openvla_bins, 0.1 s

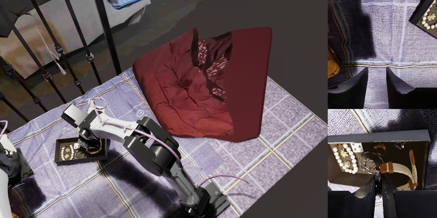R -298 141 953, -31 24 92, 95 18 27, 7. L -460 228 810, -22 22 95, 80 -51 31, 27. Camera 958, 0 -52 -86

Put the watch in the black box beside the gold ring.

128 130 131 127 130 127 2 128 128 128 128 128 128 76
